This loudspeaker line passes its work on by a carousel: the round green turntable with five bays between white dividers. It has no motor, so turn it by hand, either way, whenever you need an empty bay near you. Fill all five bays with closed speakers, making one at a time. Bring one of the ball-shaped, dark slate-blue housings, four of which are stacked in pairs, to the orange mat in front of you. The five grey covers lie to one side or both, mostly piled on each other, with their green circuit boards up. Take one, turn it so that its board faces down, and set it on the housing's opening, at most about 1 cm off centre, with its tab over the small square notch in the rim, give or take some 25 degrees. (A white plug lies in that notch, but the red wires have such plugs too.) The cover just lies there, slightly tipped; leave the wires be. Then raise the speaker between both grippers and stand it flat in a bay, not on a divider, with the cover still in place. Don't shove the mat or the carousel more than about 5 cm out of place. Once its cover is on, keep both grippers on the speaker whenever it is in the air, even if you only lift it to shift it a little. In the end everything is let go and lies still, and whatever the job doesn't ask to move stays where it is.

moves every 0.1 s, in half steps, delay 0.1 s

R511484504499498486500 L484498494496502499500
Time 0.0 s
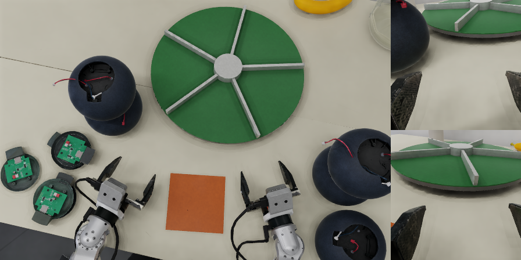C571 R536699300476515596597494525082e535683212 L468697300543521588589507455082e440683214

R522468505495496470500 L468498487491502498500
R542434513491492447492 L439494476484502500500
R556408518490490431492 L419492470476502502500
R572388518483488422479 L405488465468500504500
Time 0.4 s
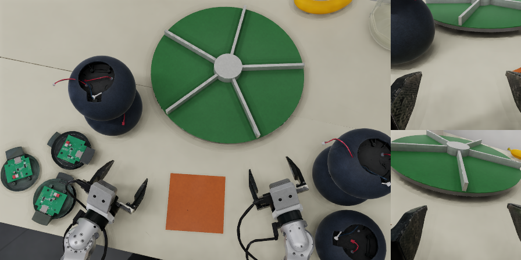C571 R541692301477523594592475529077e542679213 L461697297545526585588503453082e436681213

R577384514479488421483 L401486464465498506500
R589384510474488424474 L399486462460494512500
R596388506470490427482 L397484463455492517500
R607398501465492430475 L392482462450488522494
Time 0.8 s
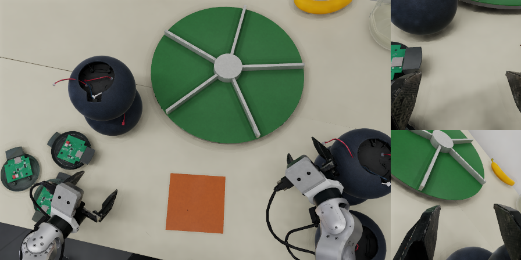C571 R553671305483544588566439543047e558664221 L446695290543546577588497452082e425674211

R620410496461496431483 L389484458446486525494
R626434486456500434491 L391484458445482529500
R631454479454504435500 L394482459446480531500
R611484476459508448500 L412486467457482527500
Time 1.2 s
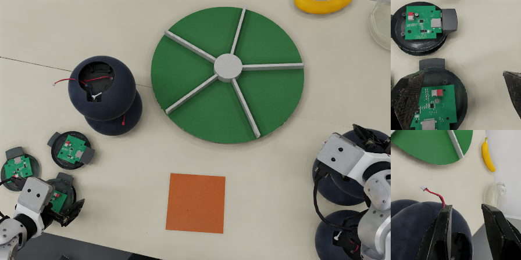C571 R571654305501565576534429561026e564644229 L429693284530574560590498457076e414665216

R591498476468508460500 L430490475468484520500
R555504481483508479500 L458492487484488510500
R532494488494506491500 L472492496493492506500
R515490494 L482492502500494502500
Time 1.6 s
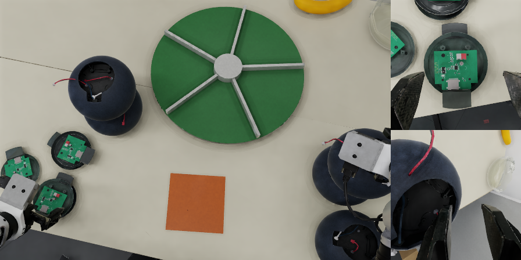C571 R583654302518576563520435573026e563637232 L421692279519587546592500462076e409657220

R514488497 L484492504501494504500
R512484497504504501500 L485492506503494503500
R510484500504504501500 L485492506503496503500
R508486500 L487494505
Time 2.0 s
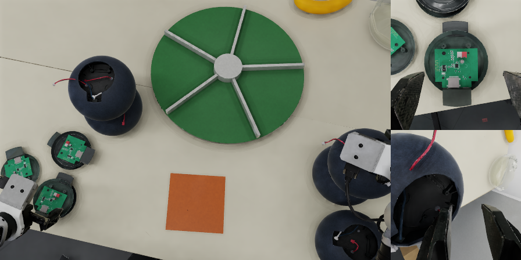C571 R584654302518577562520436574026e563637232 L420692279519587546593499463076e409657220

R506490499 L493496504
R502496500 L495496503
L496498501
hold
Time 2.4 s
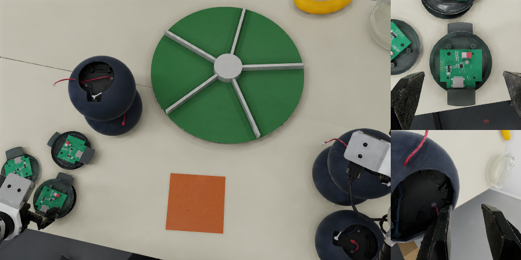C571 R585653302519576563521435573026e563636232 L419691280518586547593501463076e409657220

hold
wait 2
R498506500 L503508503498500500500
R497512503500502500500 L504518509496500501500
R496524507498504500500 L508532515492502502500
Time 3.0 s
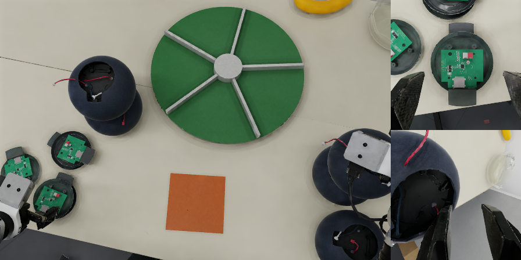C571 R585653301519576562521435573026e563637232 L419691280518586547593501463076e409657221

R495530512 L508540515490502502500
R498538519 L507544511492502502500
R503540522 L506544507
R508540525 L503540505
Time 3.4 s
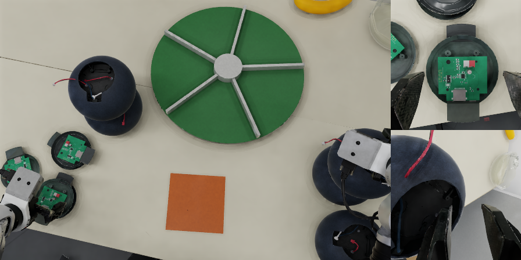C571 R584658303520576562523435573026e563639233 L420697283517588543593500463076e410658224

R507536523 L506538507e502506500
R506524515 L505524505e500500498
R504512507 L509512502
R501504504498500500473 L506504501501502498463
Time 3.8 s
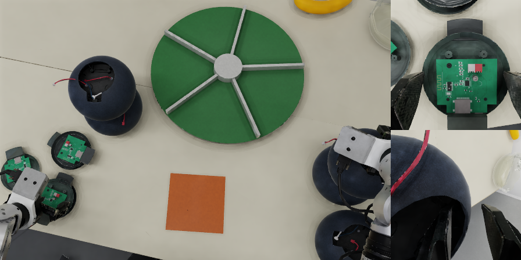C571 R585663307520576562523435573026e561640236 L420703284516589543593501463076e410659224

R499504502498500500473 L506502499500502498463
R497504503500500500486 L506500499500502498476
R497502503500500500488 L504500499500500498485
R497502503500498500488 L504500499500500500485
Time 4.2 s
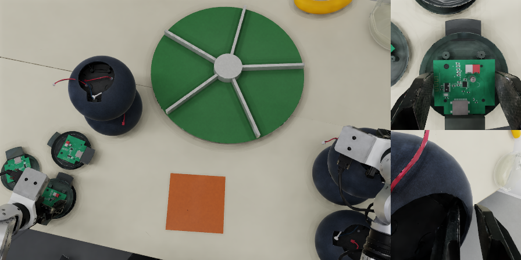C571 R586663307520577561524436573012e561640237 L420703284517589543593501463056e410659224

R497502503500498500488 L504500499500500500485
R499484502 L504482499
R498468500 L502464501
R498456500 L500450502
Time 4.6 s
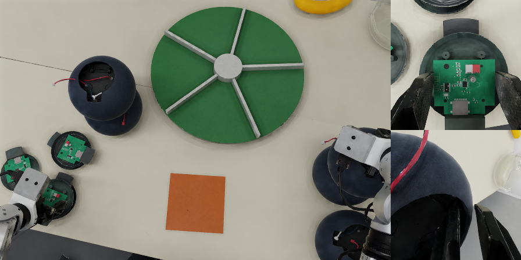C571 R585663307520577561523436574012e561640237 L421702283517589542593501463056e410659225

R502446500 L499446502
R506460499 L500466500
R506476499 L499482502
R508486498 L500494502
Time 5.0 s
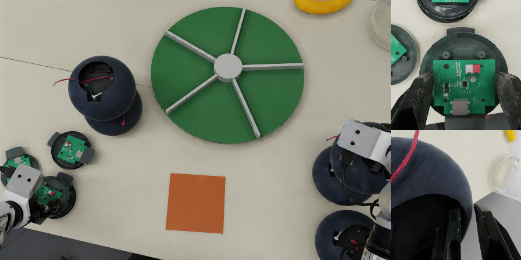C571 R585657307519577560523437574011e560637238 L420695284516589543593501463056e409656226

R504486499 L499496502
R504486499 L499496502
R504484499 L499496502
R502486501
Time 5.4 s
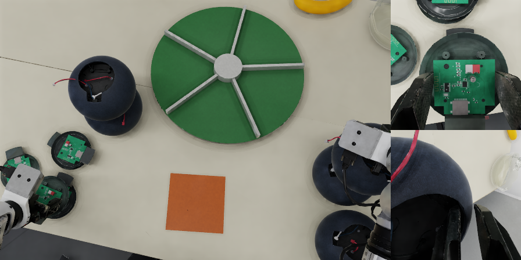C571 R585657307519578560523437574011e560637238 L421695284517589543593501463056e409656226

R502490501
R502494500
hold
hold
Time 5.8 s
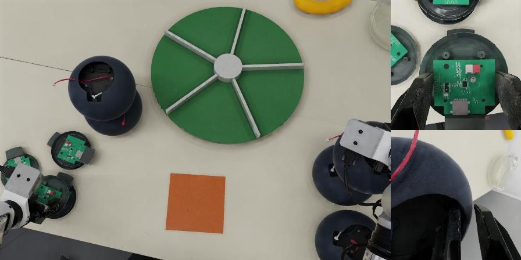C571 R585656307519577561523436573011e560636238 L420694284516589543593501463056e409656226

hold
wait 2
R471504499496492501490 L505498503503502495490
R444504497492486500490 L512496505506506492490
R395512490488472501490 L523494511513508487490
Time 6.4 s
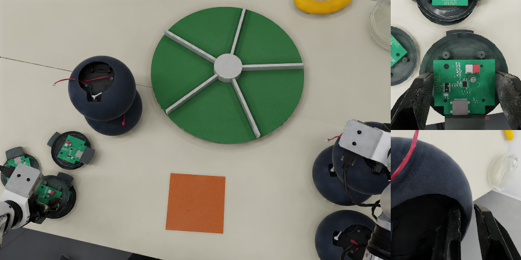C571 R583656306519577560521437575011e561637238 L421694284518588544592500462056e409656226

R361518486484462504490 L530492515516510482490
R339528481484456504490 L535490516519512477490
R335532480489456505490 L535488518519512477490
R334544476491456504490e497512505 L533488517519510477490
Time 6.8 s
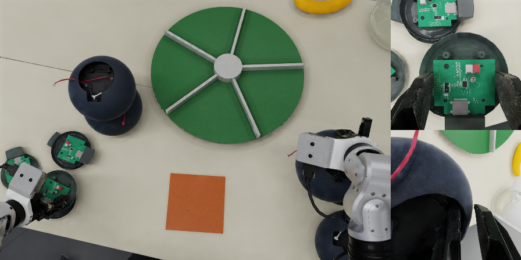C571 R561659304506582556504443582011e561640237 L426692286530581550589494456056e409658224

R337548471491456504490e493508512 L533488517520510479490
R342554468493456504490 L534488514522510478490
R342558468495456505490 L536488514520510479490
R344556467501458504490 L536488512519510477490
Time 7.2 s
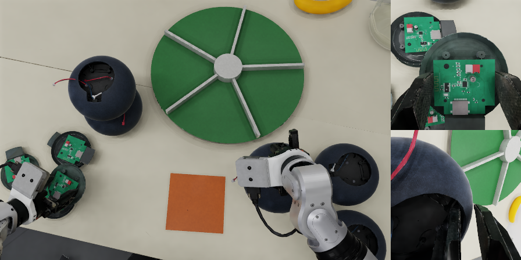C571 R533667299489585552483447583011e559643239 L432690289543570557586488450056e411661222

R352556467502460501490 L536488512519510477490
R354554467505462503490e453530544 L536488512519510477490
R356556466505462503490e443530546 L538486512517510477490
R391548473506472501490 L529490508512508483490
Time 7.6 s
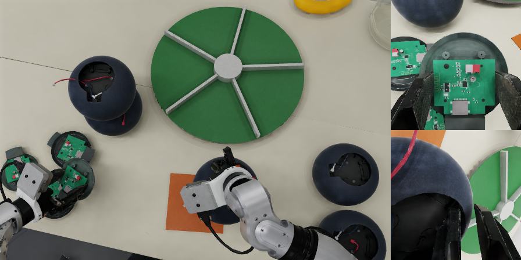C571 R506677294474584548464445576011e553649246 L438687292555556562581483443056e413665221

R421544480504480501490 L521494503509504487490
R466538494504492499490 L513500501504502493490
R481540498 L508502500
R497528503 L506502499
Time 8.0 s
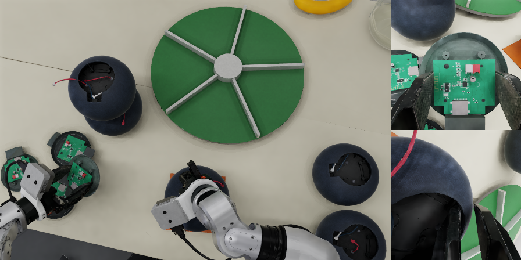C571 R493684290468583546456444570011e547653250 L441686293560549563578481441056e415667221

R495512503 L504502499
R492502502502498501515 L504502499
R492502502502500501515 L504502499
R494502501502500500513 L503502497
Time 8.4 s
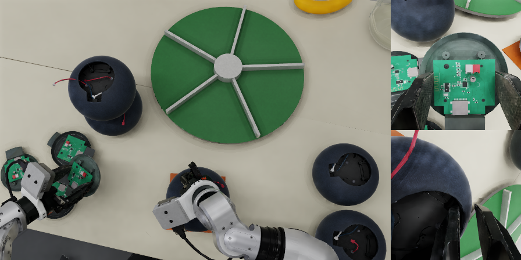C571 R494686290468582547456443570018e547655249 L441686293560549563578481441056e415667221

R495504497
R497506497
R500504498
hold
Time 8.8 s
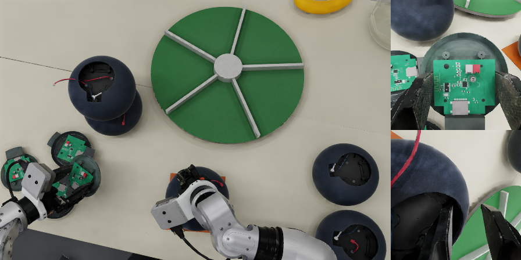C571 R493686291468582548456443569025e546655249 L441686293560549563578481441056e415667221

R509476487
R517450475
R518432471499504515500 L511496502504500493490
R516436474498510527500 L519490504506502484490
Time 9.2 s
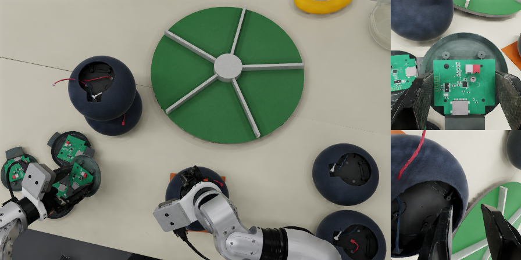C571 R495682289469582548456443569025e548654248 L441686293560548563578480440056e415668221

R511456487493522549500 L540478505511502469490
R508472498491530566500 L557466507514504456490
R504480507486536579508 L567462507516506447490
R503476512486534581508 L572460508517508449490
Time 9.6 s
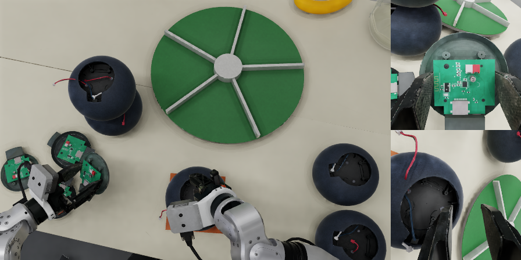C571 R498676286454573549485438577027e551659241 L448682294568531566573470439056e419672220

R500472510484528582511 L571460506515510449490
R507476511480526581508 L571460504512512448490
R506478507476522582511 L570460502510514448490
R507480504472518583508 L570460502508516449490
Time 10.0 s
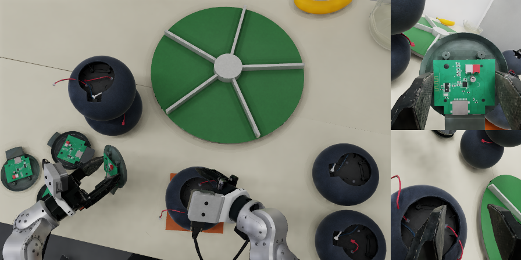C571 R498674288432552553528452583040e548671231 L460675295576503565559455432056e427679222

R506482501468510584511 L572460501509518451490
R506484499466504582508 L572458499509520451490
R503484493464496583510 L574458499507522451490
R502486491462490581507 L573458497507524451490
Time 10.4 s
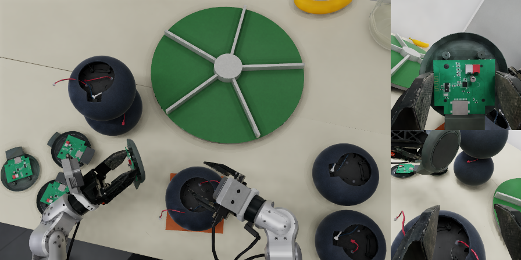C571 R500672289419525552551488585054e541679225 L471668296578476558538445426056e436683226

R502486489460482582500 L573458497507526453490
R501486487457478580500 L573458497506528455490
R501486487458472576500 L573458495506528457490
R501484485460466573500 L572458493506530457490
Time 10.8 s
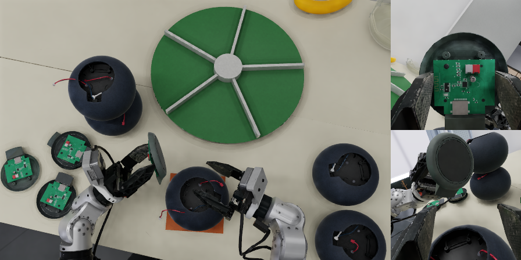C571 R501671288410496544541532586059e536681225 L481661297575453547513441420056e444685231

R499488488470470556500 L558468492505524468490
R499490488477476542500 L546476493505520478490
R495490489489484523500 L529484491504514489490
R494490491496490511500e511496502 L520488491503510493490
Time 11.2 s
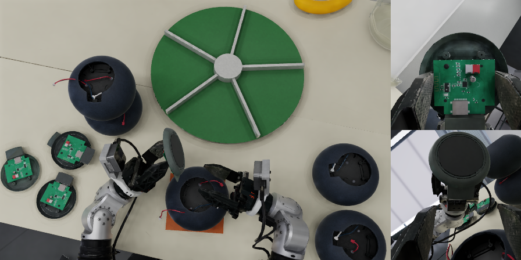C571 R502670287409477535517556581059e535680229 L489657298570440539496442419055e450686235

R492490494501494506500e510498498 L514490490503508495490
R492492494503496503500 L515490492503508495490
R490492494501496504500 L515490492503508495490
R492492494 L515488492503506497490
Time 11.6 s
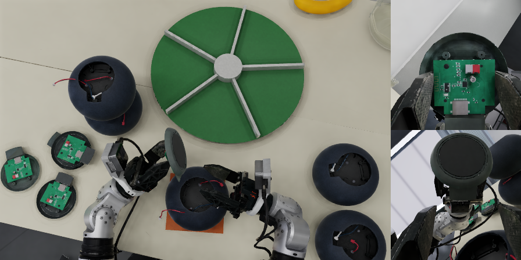C571 R502670287409474534514557581059e536679229 L489657298570439538494442418055e451685236

R494494493 L511492493
R497496495 L507494494
L503496497
L502496500
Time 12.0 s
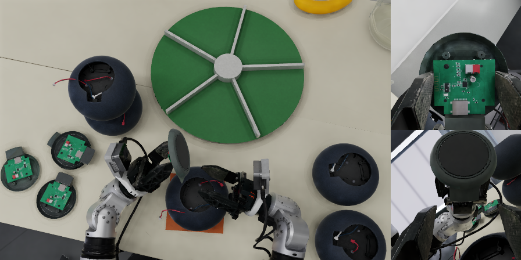C571 R501669287409473532512557581059e536679229 L491656297570438535491443418055e451685236

hold
hold
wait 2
R487498505
R475494508
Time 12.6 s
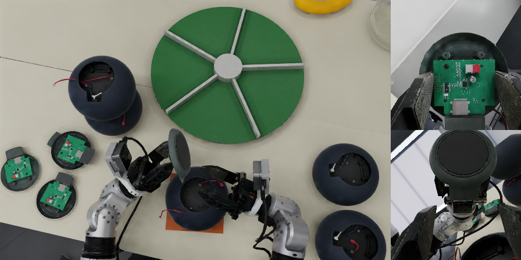C571 R501669287409473532512557581059e536680229 L491656297570438535491444418055e451685236

R467490510500502502500
R467488510
R473488506
R482492504
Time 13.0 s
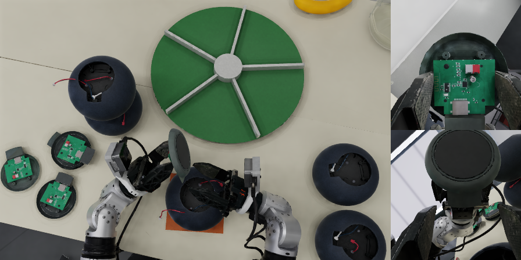C571 R496668288410473534513557581059e533680229 L491656297570438535491444418055e451685236

R484492504502500501500
R482492504
R481490505
R481490505
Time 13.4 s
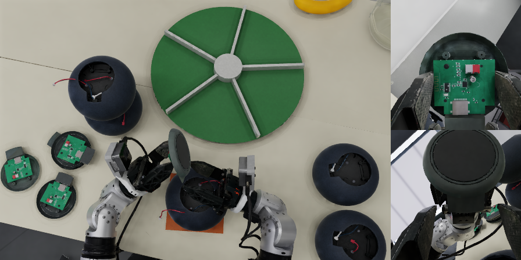C571 R494667289410472534513558581059e532680230 L491656297570438535491444418055e451685236

R482492504
R486494503
R492496502
R494498501502498501461
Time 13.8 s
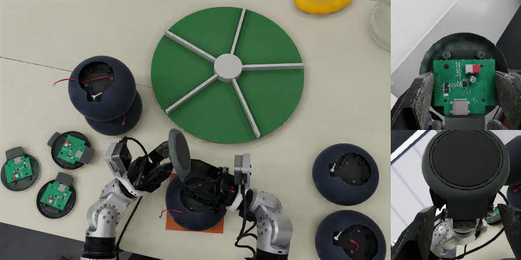C571 R492666289410472534513557581059e531681230 L491656297570438535491444418055e451685236

R494498501502498501461
R496498501500498502474
R496498499500498500483
R496498499500500500483
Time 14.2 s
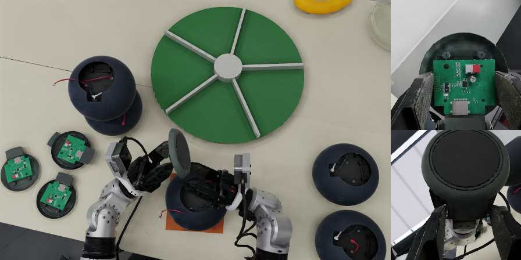C571 R492666289410472534513557581038e531680230 L491656297570438535491444418055e451685236

R496498501500500500483
hold
hold
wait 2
L502502500498502500521
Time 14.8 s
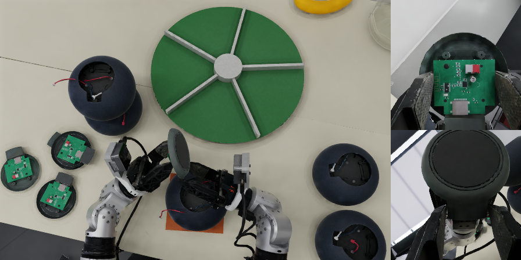C571 R492666289410472534513557581038e530680231 L491656297570438535491444418055e451685236

L502502500498502500521
L502502500498502500516
R501498496
R501498496
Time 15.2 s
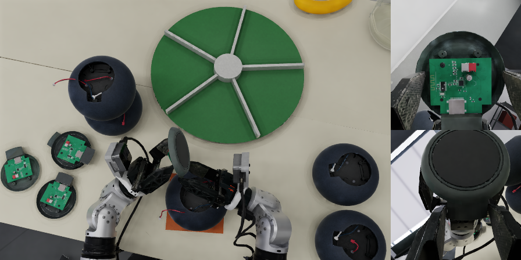C571 R492667290410472535514558581038e530680231 L491656296570438535491443418075e451685236

hold
hold
R513498501 L479516491
R523494503 L461532483
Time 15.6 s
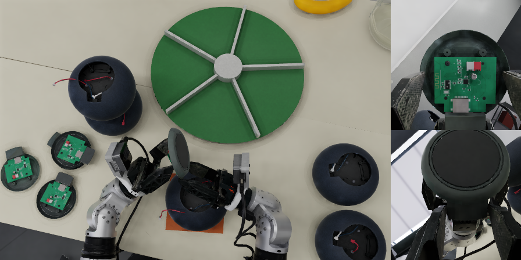C571 R492666289410471534512557581038e531680231 L491656296570438535491443418075e451685236

R529500501503506487490 L457540483508484515500
R531506503507512476490 L463538492515468529500
R529516499512514462490 L475536500524456550494
R529524499512516454490 L481534505528452559494
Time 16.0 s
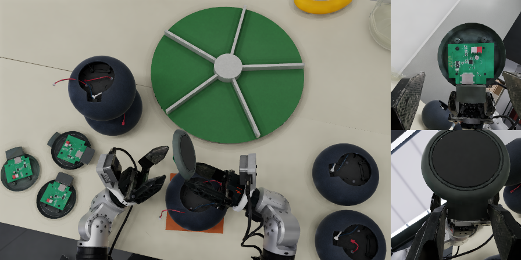C571 R495666289409478534518553583038e534680230 L486663294573445540504445417074e448686230

R528528495510512448490 L482534504532454566492
R525528494510510448490 L482536502533456570495
R525528494510508446490 L484538502536462572493
R528526495510506446490 L484536502536466574495
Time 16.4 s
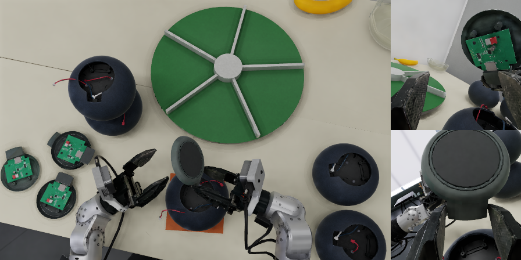C571 R499669287407502538535538585038e540678228 L483670294578466553543468416065e445686225

R530526495508502447490 L484538502536472576493
R530524495508500447490 L484538500535476578495
R529524493508498447490 L483540498537480578493
R529522493506496447490 L485540497537484578495
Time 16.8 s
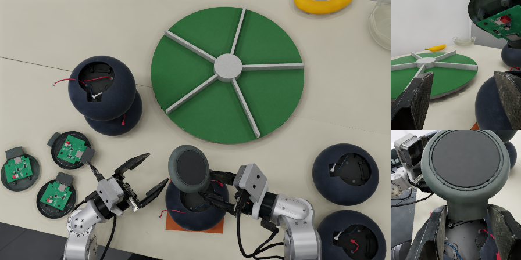C571 R503673285411528536543521588038e547674228 L481677294579490561561508422057e441685221

R531522493504492448490 L485542497537490580493
R533520492502490448490 L485544495535496580495
R533520490498490449490 L484546494535500580494
R533520490498490449490 L486546493535504580500
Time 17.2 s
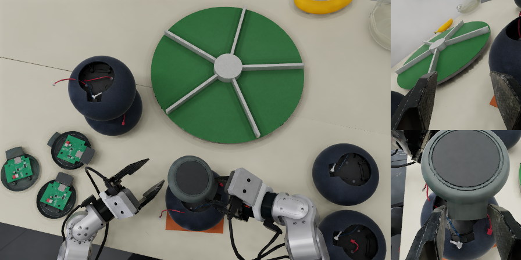C571 R506676282421554529539506592038e553666231 L479684294575513565551550431049e436683220

R533518490495490452490 L488546493535508578494
R533516490493488454490 L488546493532510575495
R528512495494492465490 L488536495524510556500
R523510501496498474490 L489526496516508541500
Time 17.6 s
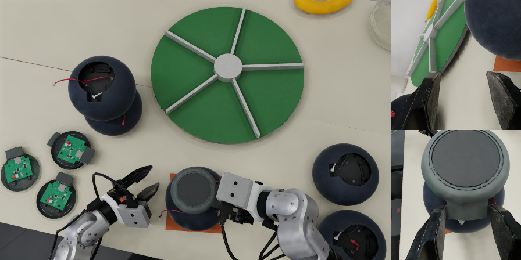C571 R509679279436574519528500596038e557658235 L478692293569532565519579441043e432681220

R518504506499504488490 L491514498509504522500
R517500512503506493490 L491506498505500511500
R516496515505508497490 L492502500
R516494517506508499490 L492502500
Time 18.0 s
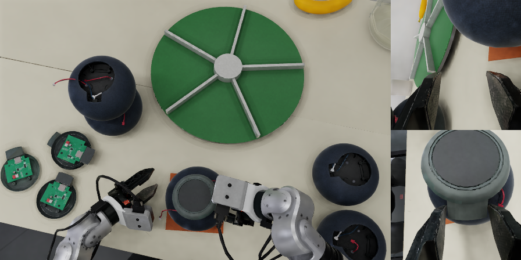C571 R510680277441579514524502597038e557655237 L478694292567537565508583445042e431681220

R517492519508510498490 L492502500
R515492519506510499490 L492502500
R512494516506508499490 L492502500
R509498510 L494502501
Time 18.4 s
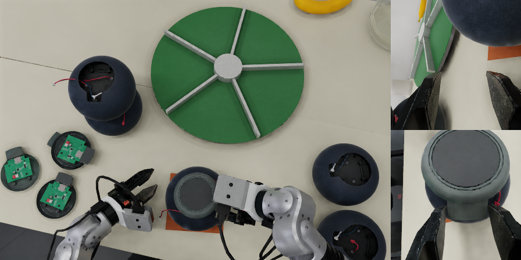C571 R511680278441579515526500597038e557655236 L478694292566537565507583445042e430680220

R505498505
R503498503
hold
hold
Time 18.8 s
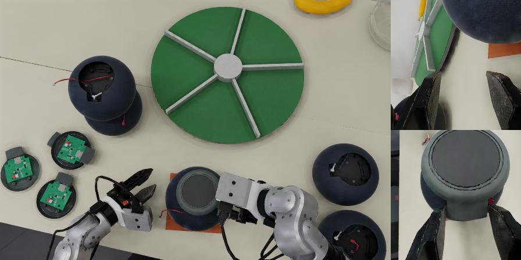C571 R512680279442579518528499596038e558655236 L477694292566537566507584446042e430680220

hold
R498510499
R496522499
R495530497
R493534497
R495522497
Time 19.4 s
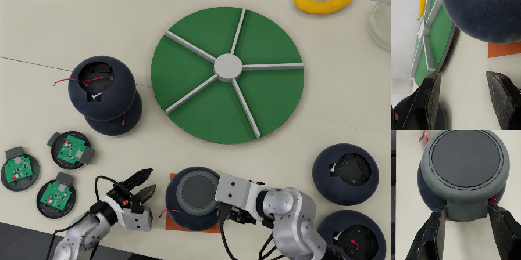C571 R512683279442579518528499596038e557657235 L477695292566537566507584446042e430680220

R495512497
R495504497498498500519
R495504497498498500519
R497504497498498500514
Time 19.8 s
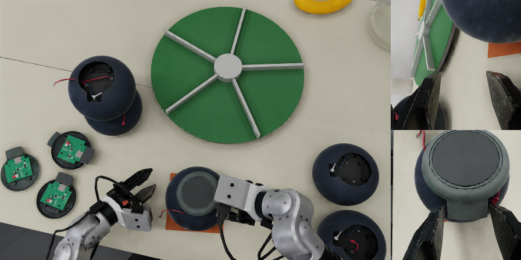C571 R512684279442579518528498596047e557658235 L477695292566537566507584446042e430680220

R497504497
R497502497
hold
hold
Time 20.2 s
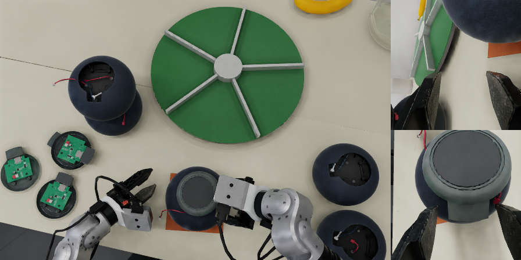C571 R511685279442579518528499596055e557657235 L477695292566537566507584446042e430680220

R515478494
R531454491
R540440488507500503500
R537442489513496503500 L501500498502500501500
R526484498542492502500 L503504497507502504500
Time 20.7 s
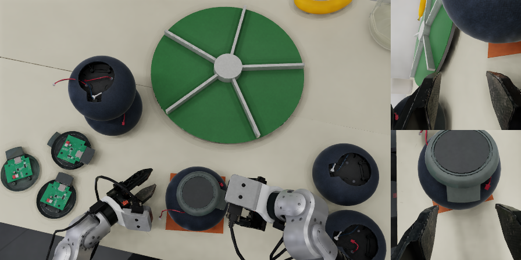C571 R517679278443580520529497596055e560655231 L477695292565537566507584446042e430680220

R516522506568488500500e514534402 L505506495510502508500
R508542515588488491500e501548385 L511508493513502509500
R504534524599490485500 L508510492513502511500
R498532525599498474491 L513508493515502511500
